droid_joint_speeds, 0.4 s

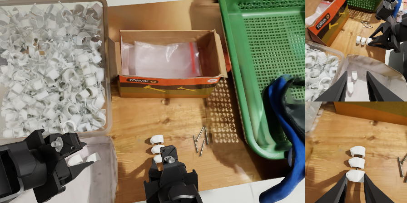R joints -19 11 54 -92 -16 -46 53, 443 -35 23, 70 9 -71, 13 -99 1, 27. L joints 29 -26 -22 85 52 -52 -64, 456 116 136, 24 -71 -67, -95 -32 0, 32. Camera 373 56 709, 29 -12 -95, -10 -99 9

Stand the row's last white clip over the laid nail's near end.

[0.01, 0.01, -0.01, 0.01, -0.01, 0.01, -0.02, 0.83, 0.00, 0.00, 0.00, 0.00, 0.00, 0.00, 0.00, 0.67]
